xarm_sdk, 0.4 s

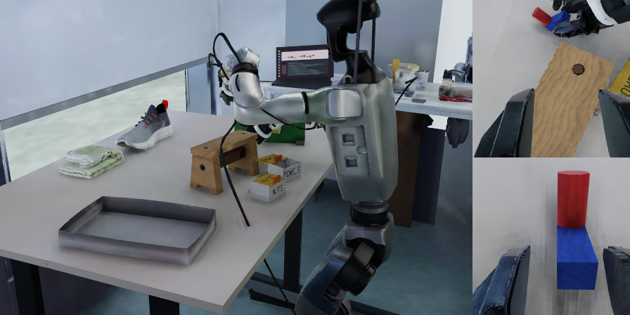R 391 -155 34, 71 2 -70, 2 -100 -1, 40. L 322 7 212, 30 -66 -69, -94 -31 -12, 33. Camera -339 1240 549, 45 -83 -33, -88 -47 0
right.set_servo_cartesian([391.0, -154.9, 34.3, -179.4, -45.5, 0.5])
right.set_gripper_position(393)
left.set_servo_cartesian([322.4, 7.4, 212.4, -170.5, -45.7, -78.4])
left.set_gripper_position(322)

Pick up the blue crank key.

right.set_servo_cartesian([392.4, -156.2, 34.2, -179.3, -45.9, -0.1])
right.set_gripper_position(0)
left.set_servo_cartesian([322.4, 7.4, 212.4, -170.6, -45.7, -78.4])
left.set_gripper_position(330)
